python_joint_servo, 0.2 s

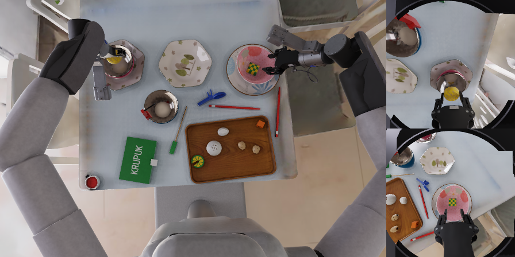R joints 63 51 -67 -67 26 30 60, 547 -250 124, 24 46 -85, 89 -46 1, 42. L joints -95 28 127 -48 40 -52 -22, 608 275 115, 27 0 -96, 0 100 0, 51. Camera 201 25 1012, 15 -1 -99, -6 -100 0
right.servo_j([1.101, 0.893, -1.175, -1.174, 0.456, 0.521, 1.049])
right.gripper.move(0.042)
left.servo_j([-1.665, 0.481, 2.210, -0.841, 0.706, -0.902, -0.381])
left.gripper.move(0.051)

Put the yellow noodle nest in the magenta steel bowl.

left.servo_j([-1.664, 0.482, 2.210, -0.844, 0.704, -0.897, -0.384])
left.gripper.move(0.010)
